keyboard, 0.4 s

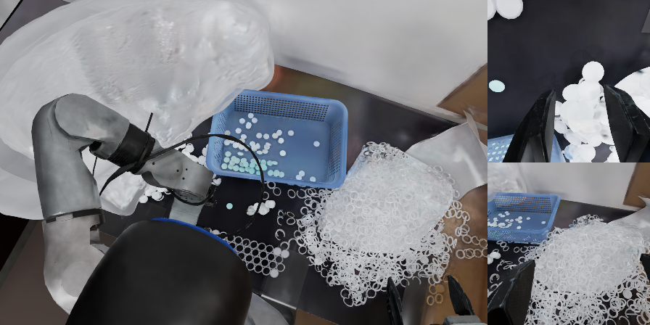R 263 573 10, -2 28 96, 100 1 2, 82. L -97 720 180, -10 99 11, -95 -13 27, 35. Camera 753, 0 94 33, 100 0 0

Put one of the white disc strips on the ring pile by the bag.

L> a1 f1 x7
